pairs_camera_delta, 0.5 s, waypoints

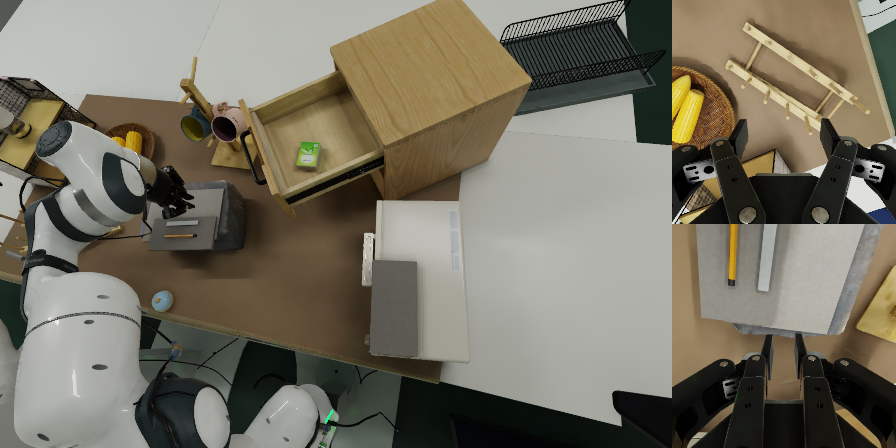R -385 -58 822, 17 22 96, -18 -95 25, 22. L -933 -82 842, 15 34 93, -63 76 -17, 70. Camera 921, -15 -34 -93

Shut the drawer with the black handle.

R: position x=+104 y=-80 z=-15 rotation rx=+6.2 ry=+0.3 rz=-13.6 grip=-1 | L: position x=+0 y=+0 z=+0 grip=-1
